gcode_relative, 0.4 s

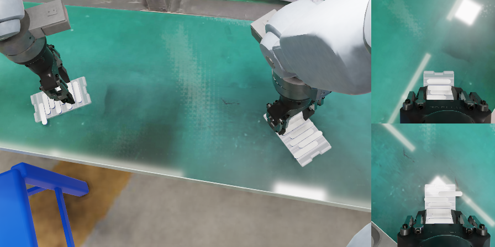R 470 -227 26, -1 1 -100, 57 -82 -1, 48. L 542 213 24, 0 0 -100, -93 -36 0, 48. Camera 153 -201 861, 35 19 -92, 7 -98 -17

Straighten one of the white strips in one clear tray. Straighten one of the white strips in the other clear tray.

T1 G91 G1 X0.7 Y-1.1 Z0.3 A-0.2 B0.0 C0.1 S44.1
T2 G91 G1 X0.6 Y-0.2 Z0.5 A-0.1 B0.0 C0.0 S44.5
